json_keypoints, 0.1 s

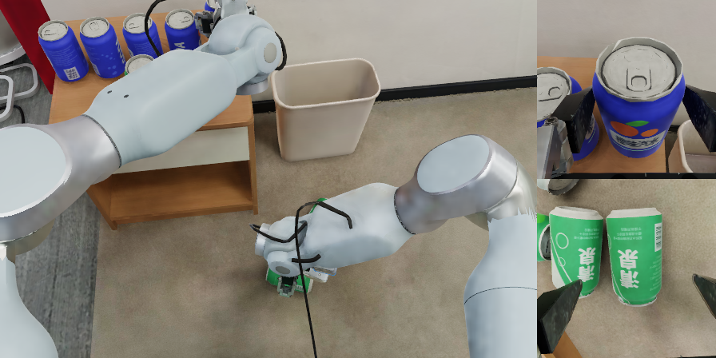R 457 -121 117, 19 -9 -98, -88 42 -21, 90. L 832 -42 565, 87 4 -50, 4 -100 0, 65. Camera 86 1 1193, 50 -9 -86, -17 -98 0
{"right": {"points": [434.2, -111.0, 234.1, 505.1, -144.4, 127.9, 407.9, -98.3, 105.4]}, "left": {"points": [728.0, -46.2, 625.3, 833.7, -84.5, 565.4, 830.1, 0.9, 565.6]}}

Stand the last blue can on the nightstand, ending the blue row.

{"right": {"points": [436.3, -113.8, 202.6, 504.4, -145.2, 95.6, 412.6, -102.3, 74.6]}, "left": {"points": [727.1, -46.3, 613.4, 831.8, -64.2, 553.3, 829.9, -19.5, 553.3]}}
